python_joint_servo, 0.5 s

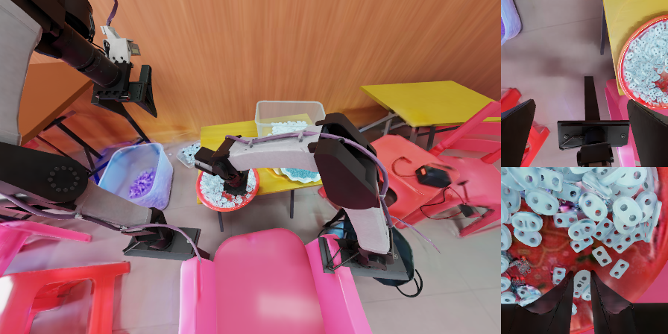R joints 69 125 96 -57 19 75, 172 80 22, 33 -5 -94, -11 -99 1, 15. L joints 10 85 110 -88 5 9, 270 347 302, 46 -2 -89, -1 -100 1, 87. Camera -90 -5 549, 59 8 -81, 8 -100 -4
right.servo_j([1.213, 2.181, 1.683, -0.995, 0.335, 1.309])
right.gripper.move(0.015)
left.servo_j([0.175, 1.480, 1.916, -1.538, 0.093, 0.155])
left.gripper.move(0.087)

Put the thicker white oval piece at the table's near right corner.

right.servo_j([1.187, 2.049, 1.801, -1.175, 0.331, 1.282])
right.gripper.move(0.000)
